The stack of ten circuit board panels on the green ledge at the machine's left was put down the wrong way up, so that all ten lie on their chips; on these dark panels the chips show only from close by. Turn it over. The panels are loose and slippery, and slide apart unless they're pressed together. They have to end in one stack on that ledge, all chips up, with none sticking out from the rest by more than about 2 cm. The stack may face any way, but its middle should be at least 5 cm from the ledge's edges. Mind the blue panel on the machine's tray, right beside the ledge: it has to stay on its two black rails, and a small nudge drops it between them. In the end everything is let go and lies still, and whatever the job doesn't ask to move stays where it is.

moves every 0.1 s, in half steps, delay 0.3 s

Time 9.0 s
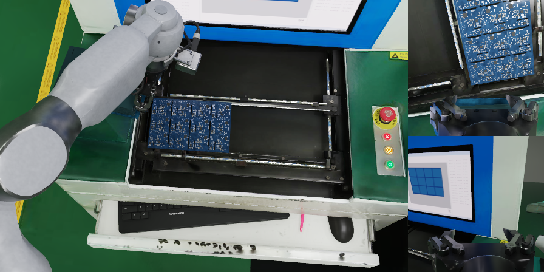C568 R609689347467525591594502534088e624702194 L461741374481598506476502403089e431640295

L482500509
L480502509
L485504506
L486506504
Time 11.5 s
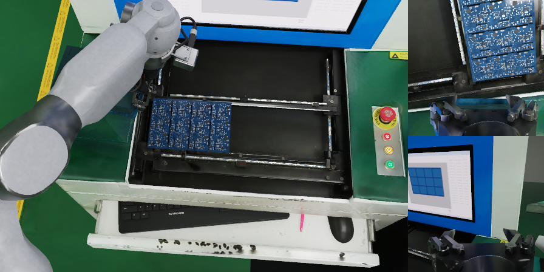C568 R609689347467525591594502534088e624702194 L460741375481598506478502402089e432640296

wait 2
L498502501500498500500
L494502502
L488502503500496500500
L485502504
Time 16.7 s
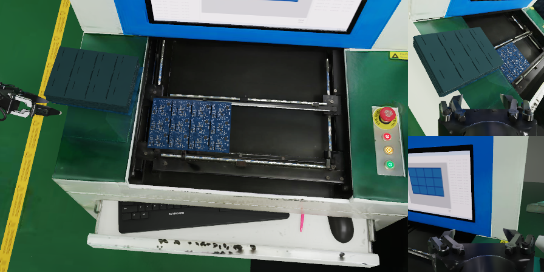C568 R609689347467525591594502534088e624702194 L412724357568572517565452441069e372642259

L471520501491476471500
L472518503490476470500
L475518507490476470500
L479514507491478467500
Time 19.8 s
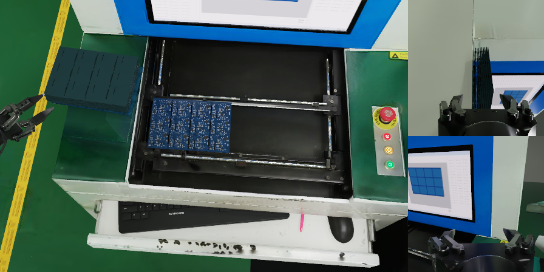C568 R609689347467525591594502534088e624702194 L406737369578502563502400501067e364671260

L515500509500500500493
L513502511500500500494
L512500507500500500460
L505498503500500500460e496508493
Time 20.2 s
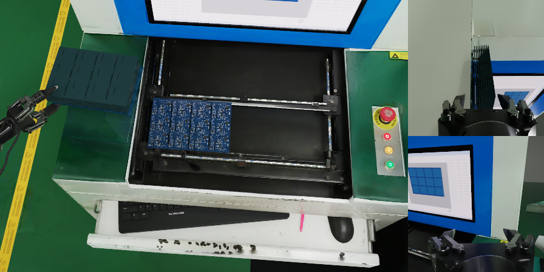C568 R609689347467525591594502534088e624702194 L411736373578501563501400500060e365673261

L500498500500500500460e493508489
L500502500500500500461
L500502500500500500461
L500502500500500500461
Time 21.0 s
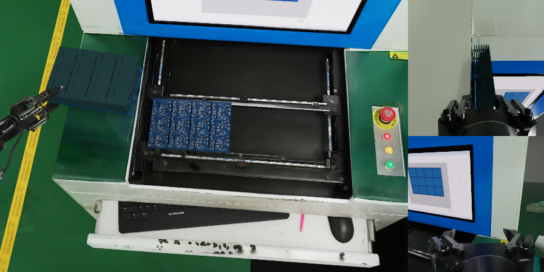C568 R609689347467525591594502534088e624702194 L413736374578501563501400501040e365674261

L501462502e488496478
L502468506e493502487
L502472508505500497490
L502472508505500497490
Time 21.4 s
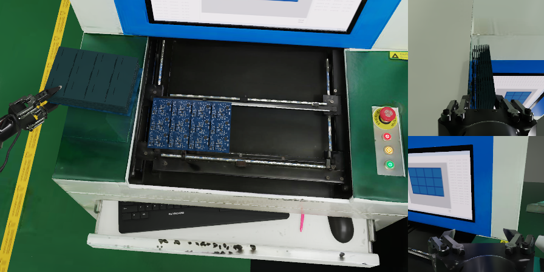C568 R609689347467525591594502534088e624702194 L413734373578505563504400503040e363672259

L500472508505500497490
L500472508505498495490
L500474508505498495490
L500474508505498497490
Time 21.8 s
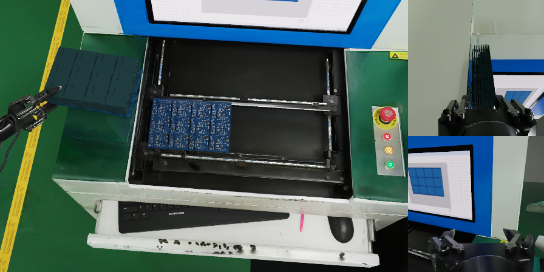C568 R609689347467525591594502534088e624702194 L413734373578505562504400503040e363672257

L500472508505500497490
L500472508505500497490
L501474510505500497490
L501474510505498497490
L501474510505498495490
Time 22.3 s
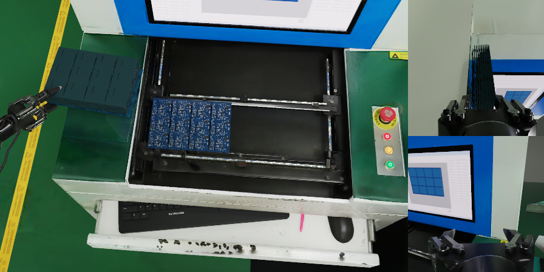C568 R609689347467525591594502534088e624702194 L413734373578505562504400503040e363672257

L500474508505498495490
L500474508505500497490
L500472508505500497490
L500474508505498497490
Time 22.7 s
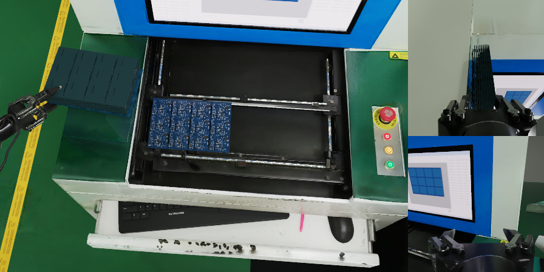C568 R609689347467525591594502534088e624702194 L413734373578505562504400503040e363672257

L502474508505498495490
L502474508505498495490
L500474508505500495490
L500474508505500497490
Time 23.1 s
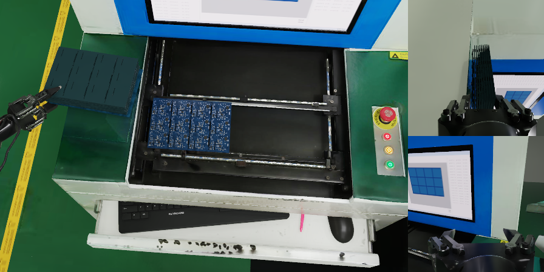C568 R609689347467525591594502534088e624702194 L413734373578505562504400503039e363672257

L501472510505498497490
L501472510505498497490
L500474508505500497490
L500474508505500497490
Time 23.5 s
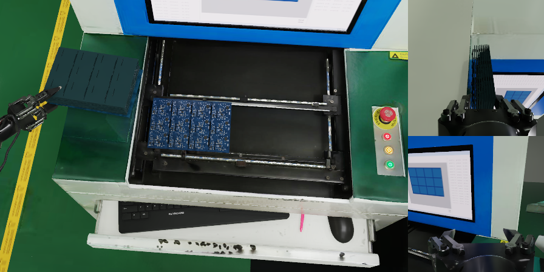C568 R609689347467525591594502534088e624702194 L413734373578505562504400503039e363672257

L500474508505498495490
L500474508505498495490
L500474508505498495490
L500474508505498497490
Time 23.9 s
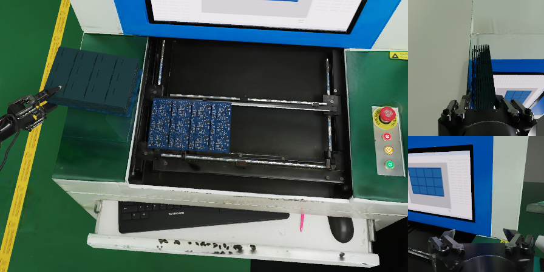C568 R609689347467525591594502534088e624702194 L413734373578505562504400503039e363672257

L500474508505500497490
L500474508505500495490
L500474508505498495490
L500474508505498497490
L500472508505498497490
L501472510505500497490
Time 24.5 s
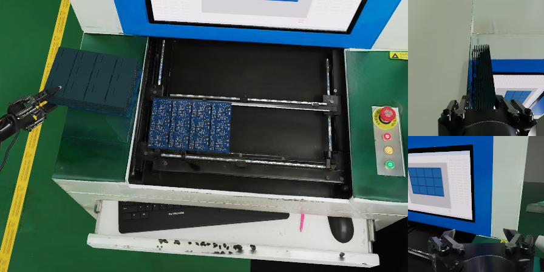C568 R609689347467525591594502534088e624702194 L413734373578505562504400503039e363672257

L500474508505500497490
L500474508505500497490
L502474508505498495490
L500474508505498495490
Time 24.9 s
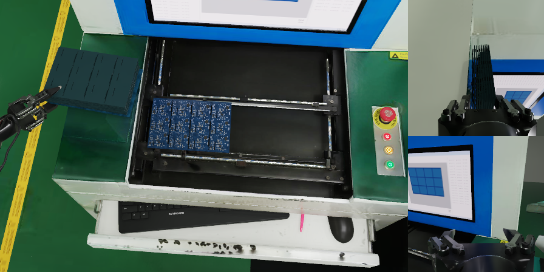C568 R609689347467525591594502534088e624702194 L413734373578505562504400503039e363672257

L500474508505498495490
L500474508505500495490
L500474508505500497490
L501472510505498497490
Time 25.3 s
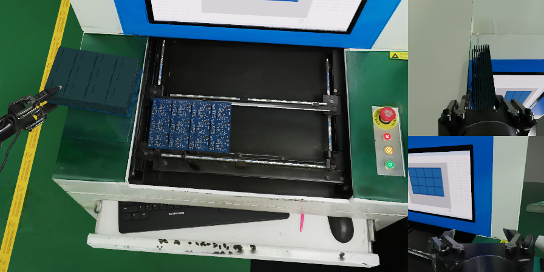C568 R609689347467525591594502534088e624702194 L413734373578505562504400503039e363672257

L501472510505498497490
L500474508505498497490
L500474508505500497490
L500474508505500495490
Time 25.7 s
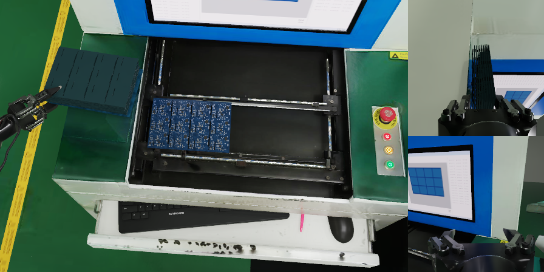C568 R609689347467525591594502534088e624702194 L413734373578505562504400503039e363672257

L500474508505498495490
L500474508505498497490
L500472508505498497490
L500472508505500497490
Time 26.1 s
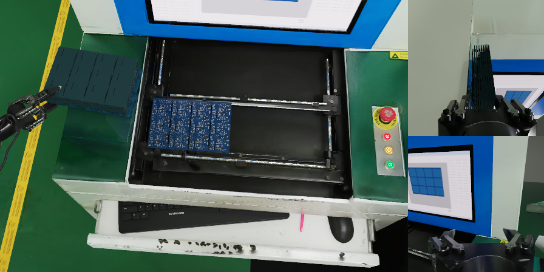C568 R609689347467525591594502534088e624702194 L413734373578505562504400503039e363672257

L500474508505500497490
L500474508505498495490
L502474508505498495490
L502474508505498495490
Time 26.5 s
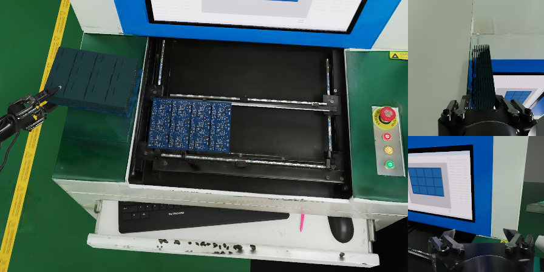C568 R609689347467525591594502534088e624702194 L413734373578505562504400503039e363672257

L500474508505500497490
L500474508505500497490
L500474508505498497490
L501474510505498495490
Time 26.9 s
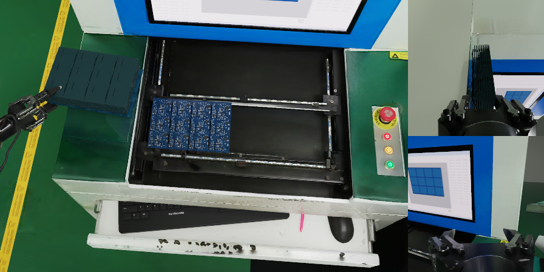C568 R609689347467525591594502534088e624702194 L413734373578505562504400503039e363672257

L500474508505500495490
L500474508505500497490
L501472510505498497490
L501472510505498497490
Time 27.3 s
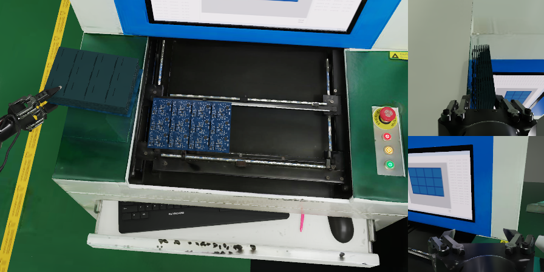C568 R609689347467525591594502534088e624702194 L413734373578505562504400503039e363672257

L500474508505498495490
L500474508505500495490
L500474508505500497490
L500472508505498497490
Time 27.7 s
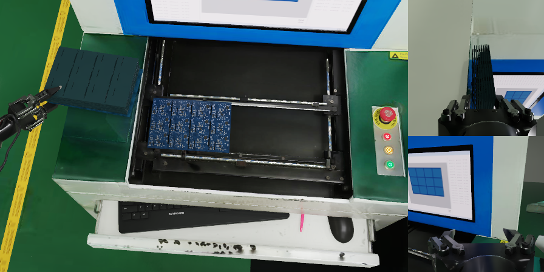C568 R609689347467525591594502534088e624702194 L413734373578505562504400503039e363672257

L500472508505498497490
L500474508505498497490
L500474508505500497490
L500474508505500495490
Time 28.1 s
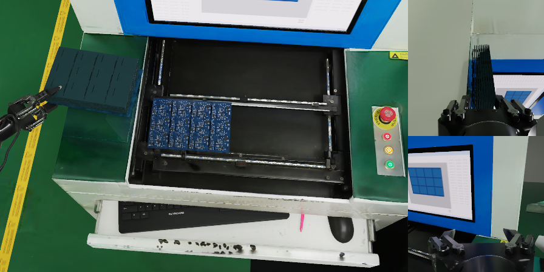C568 R609689347467525591594502534088e624702194 L413734373578505562504400503039e363672257

L500474508505498495490
L501474510505498497490
L501474510505498497490
L500472508505500497490
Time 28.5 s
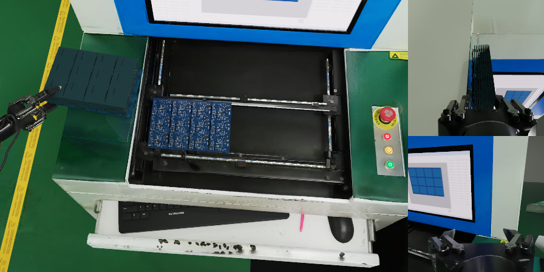C568 R609689347467525591594502534088e624702194 L413734373578505562504400503039e363672257

L500474508505500497490
L500464508505500497490
L501456510505498497490
L500444508505498495490
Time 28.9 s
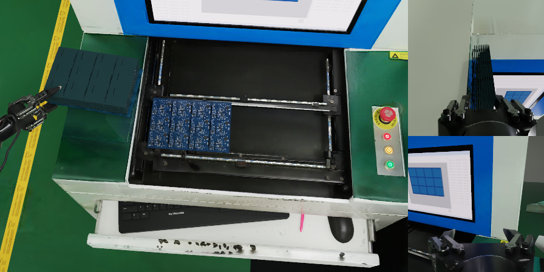C568 R609689347467525591594502534088e624702194 L413734373578505562504400503039e363672257

L502436508507498494490
L503448510507500494490
L500462508505500495490e503488503
L500472508505500497490
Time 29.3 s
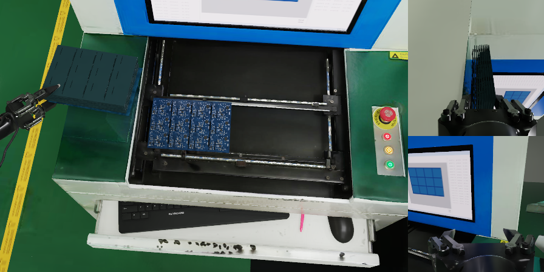C568 R609689347467525591594502534088e624702194 L413732373578506562505400504039e362671256

L500470508505498495490e496504493
L501468510507498494490e494506491
L500468508507498494490
L502470508505500495490
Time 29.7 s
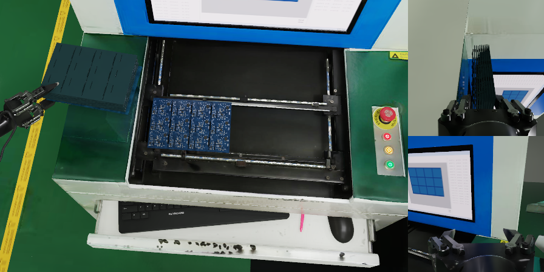C568 R609689347467525591594502534088e624702194 L413729373578506562504400504039e363667257

L501470510505500495490
L503470510505500497490e497504495
L499468511507498496490e490510486
L498468509507498494490e493510487
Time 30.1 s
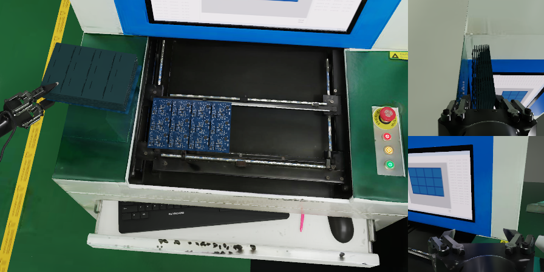C568 R609689347467525591594502534088e624702194 L413729373578505562504400504039e363668256

L503468510507498494490
L503470510505498495490
L503468510505500495490
L502470508505500495490
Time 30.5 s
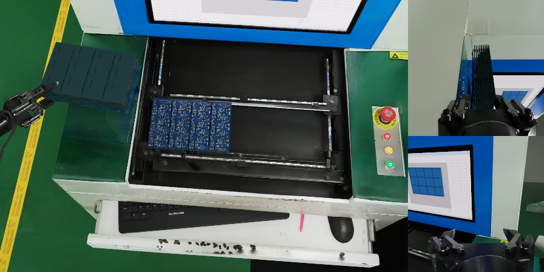C568 R609689347467525591594502534088e624702194 L413729373578506562505400503039e363668256

L500470508505498495490e496506491
L499468511507498494490e493508487
L501466510507498494490
L503468510507500494490
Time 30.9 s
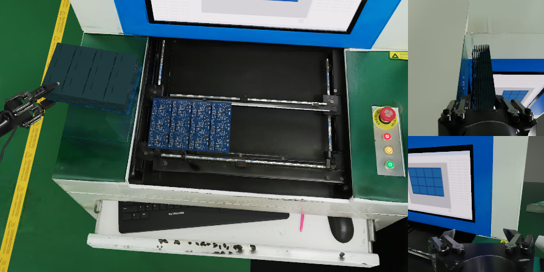C568 R609689347467525591594502534088e624702194 L413729373578506562505400504039e363667257

L503468510507500494490
L503468510505500497490e497502495
L500470508505498497490e496502491
L500470508505498495490e496504491
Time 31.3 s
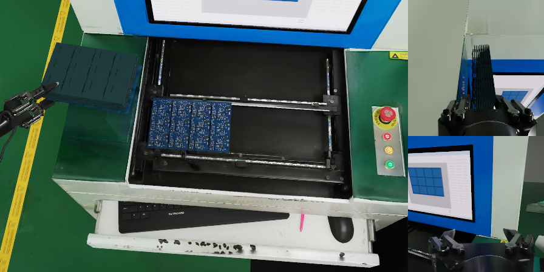C568 R609689347467525591594502534088e624702194 L413729373578505562504400503039e363668256

L500468508507498494490
L503470510507500494490
L503468510507500494490
L502472508505500497490
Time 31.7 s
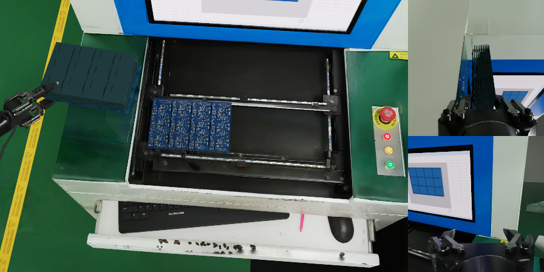C568 R609689347467525591594502534088e624702194 L413729373578506562504400503039e362668256

L500474506505498497490
L500472508505498495490
L500470508505498495490
L500470508505498495490
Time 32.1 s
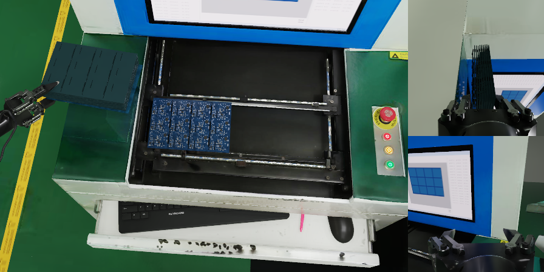C568 R609689347467525591594502534088e624702194 L413729373578505562504400503039e363668257

L500472508505500495490
L500470508505500495490
L501470510505498497490e496504493
L499468511507498496490e493508487
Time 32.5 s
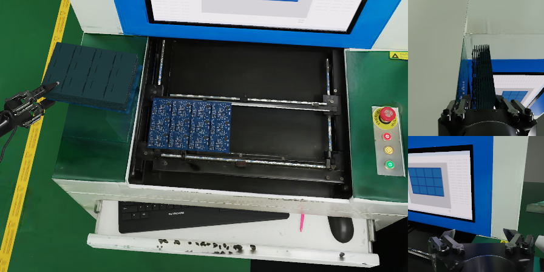C568 R609689347467525591594502534088e624702194 L413729373578505562504400503039e362668256

L500466508507498494490
L503468510507500494490
L501468510507500494490
L501470510505498495490
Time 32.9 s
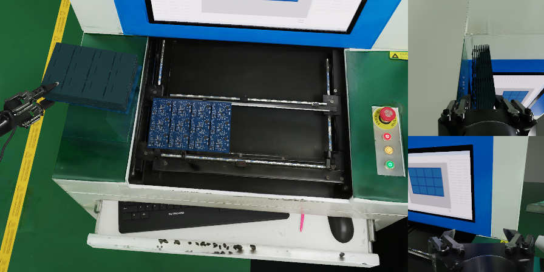C568 R609689347467525591594502534088e624702194 L413729373578506562505400503039e362668256

L500474508503498495490
L500468508505498495490
L500468508507500494490
L503468510507500494490
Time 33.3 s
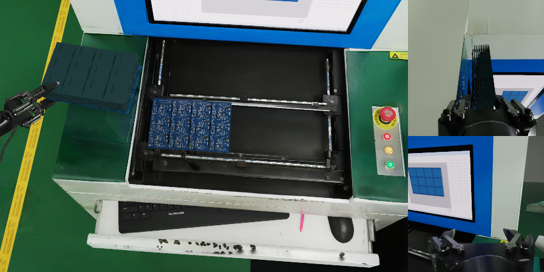C568 R609689347467525591594502534088e624702194 L413729373578506562504400504039e363668257

L501470510505498497490e496506493
L500470508505498497490e493506489
L500466508507498494490
L503468510507500494490
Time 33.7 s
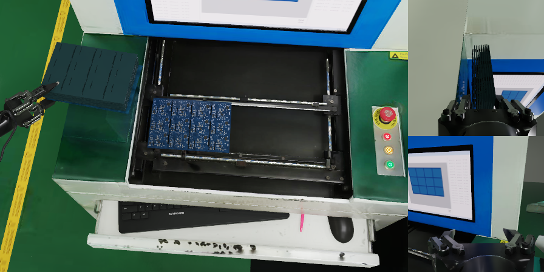C568 R609689347467525591594502534088e624702194 L413729373578506562504400504039e363668257

L502470508507500494490
L502472508505500495490
L500470508505498495490
L501468510507498496490e496506491
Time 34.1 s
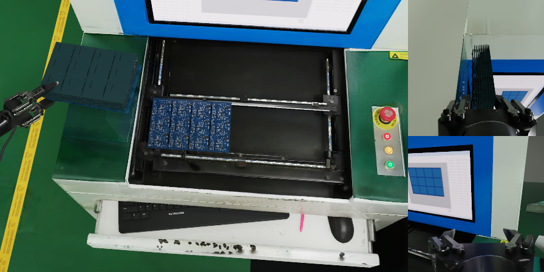C568 R609689347467525591594502534088e624702194 L413729373578505562504400503039e362668256

L501468510507498496490e493508489
L501468510505498495490
L503470510505500495490
L503466510507500494490
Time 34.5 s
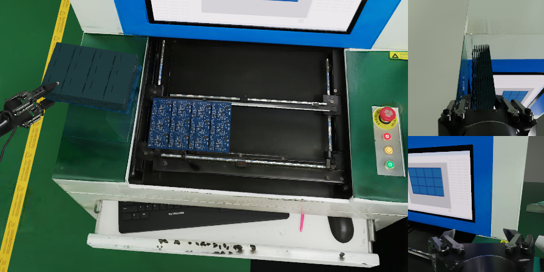C568 R609689347467525591594502534088e624702194 L413729373578506562505400503039e363668256

L501468510507498494490
L498468509507498494490
L500468508505498495490
L500470508505500495490
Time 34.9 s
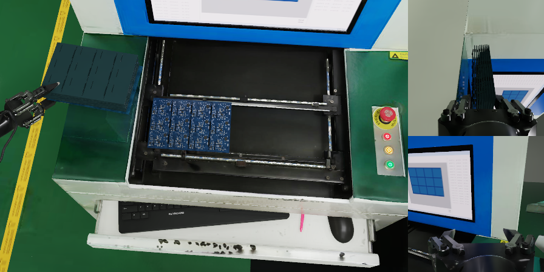C568 R609689347467525591594502534088e624702194 L413729373578506562504400503039e363668257

L500470508505500495490
L501470510507498496490e496506493
L499468511507498496490e493508487
L500468508507498494490
